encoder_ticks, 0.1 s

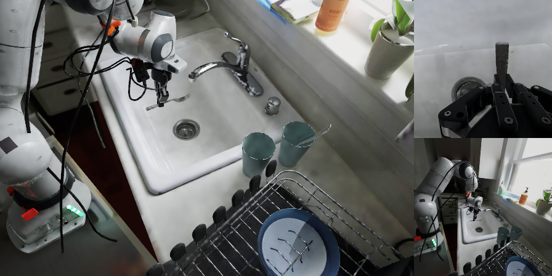R joints 5 34 13 -123 -11 142 51, 461 155 103, -25 -6 -97, 40 90 -15, 15. Camera 64 -514 932, 40 41 -82, 72 -70 0
2102,2433,2191,648,1927,3662,2627,15

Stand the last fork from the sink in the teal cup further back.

2150,2300,2147,599,1782,3491,2578,0
